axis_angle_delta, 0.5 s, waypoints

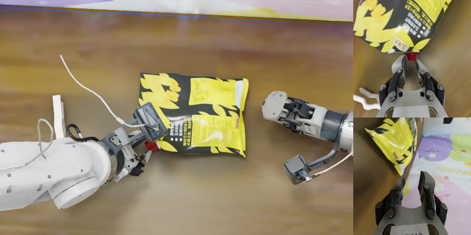R 502 -177 100, 32 90 -30, 10 28 96, 34. L 425 65 32, 40 -46 -79, -81 -58 -7, 20. Camera 178 -16 1055, 30 2 -96, 6 -100 0

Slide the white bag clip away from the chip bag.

right position: -0.1 0.0 0.0; rotation: 0.34 0.36 0.87 0.1; gripper: 3.4
left position: -1.1 -1.3 -0.1; rotation: 0.02 0.02 1.00 5.8; gripper: 0.0
